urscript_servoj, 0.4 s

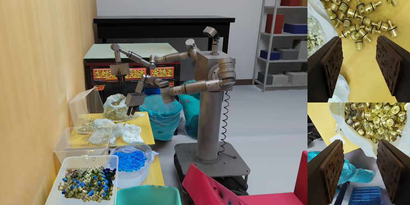R joints 157 -67 -92 -53 46 125 -50, 587 -381 285, -12 6 -99, 90 -41 -13, 32. L joints 5 105 -20 -55 -59 72 -34, 530 -90 137, 32 -9 -94, -74 -65 -19, 33. Camera 552 1775 902, -10 -93 -34, -99 10 0
servoj([2.7470, -1.1674, -1.5983, -0.9290, 0.7975, 2.1868, -0.8732]) # right
rq_move(152) # right
servoj([0.0894, 1.8335, -0.3514, -0.9516, -1.0336, 1.2611, -0.5848]) # left
rq_move(148) # left

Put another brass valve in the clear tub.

servoj([2.7655, -1.1699, -1.6083, -0.9026, 0.7882, 2.1864, -0.8770]) # right
rq_move(156) # right
servoj([0.2697, 1.8317, -0.3489, -0.9616, -0.8976, 1.1869, -0.5597]) # left
rq_move(149) # left
